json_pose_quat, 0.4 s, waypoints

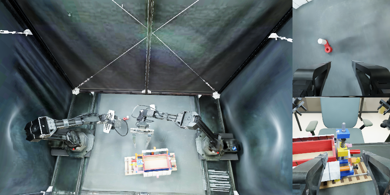R -45 28 181, -99 5 -13, 4 100 3, 62. L 138 214 86, 18 -39 -90, -94 21 -28, 41. Camera -229 15 1235, 45 -1 -89, 2 -100 2
{"right": {"position": [-0.045, 0.028, 0.181], "rotation": [0.659, -0.005, -0.752, -0.026], "gripper": 0.062}, "left": {"position": [0.138, 0.214, 0.086], "rotation": [0.045, 0.591, -0.776, 0.215], "gripper": 0.041}}

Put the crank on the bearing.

{"right": {"position": [-0.044, 0.028, 0.181], "rotation": [0.659, -0.005, -0.751, -0.026]}, "left": {"position": [0.185, 0.184, 0.064], "rotation": [0.104, 0.742, -0.638, 0.177], "gripper": 0.042}}
